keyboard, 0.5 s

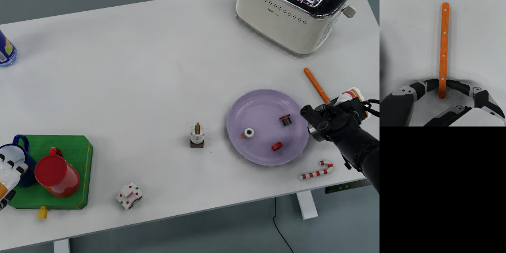R 353 945 440, -24 90 36, 88 5 48, 9, tips -8 116 202, -9 149 204, -16 119 145, -37 124 145, -55 128 144. L -337 765 187, -3 97 25, 51 -20 83, 34, tips -16 117 185, -11 178 186, 1 134 131, 21 141 129, 39 150 128. Camera 948, 0 93 37, 100 0 0

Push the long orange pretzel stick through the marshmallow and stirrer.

R> a15 r45 s11 q5 x9 L> d38 r3 w18 k3 q3 l6 z4
